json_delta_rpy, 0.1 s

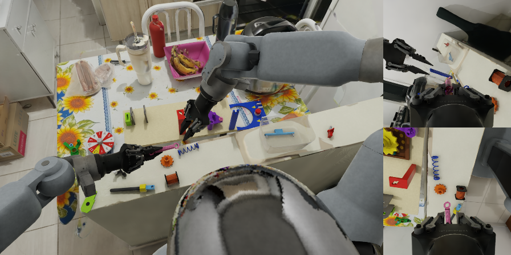R 386 -24 349, -10 46 -88, -99 -14 4, 24. L 373 57 310, 17 -94 -28, -42 19 -89, 15. Camera 4 48 1019, 51 -13 -85, -25 -97 0

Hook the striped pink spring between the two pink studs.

{"right": {"position": {"x": -0.7, "y": -3.2, "z": -0.2}, "rotation": {"roll": -0.1, "pitch": -0.1, "yaw": -0.6}, "grip": 0.24}, "left": {"position": {"x": 0.1, "y": -9.4, "z": -0.8}, "rotation": {"roll": -0.3, "pitch": -4.6, "yaw": -2.4}, "grip": 0.00}}
